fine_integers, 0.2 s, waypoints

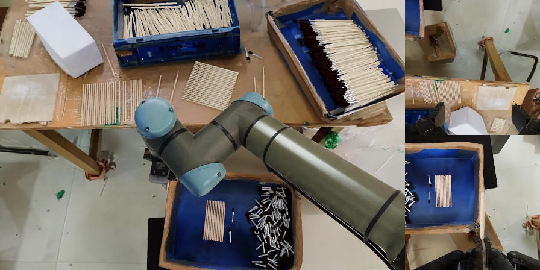R 421 97 402, 1 2 -100, 23 97 2, 5. L 375 435 676, 49 0 -87, 0 100 1, 88. Camera 181 35 1177, 38 -4 -92, -11 -99 0
42094,9705,40187,3666,31083,271,454,37469,43451,67649,25,26351,67,8758

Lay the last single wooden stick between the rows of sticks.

49009,9991,43437,3483,31108,117,0,37470,43450,67648,26,26351,67,8760
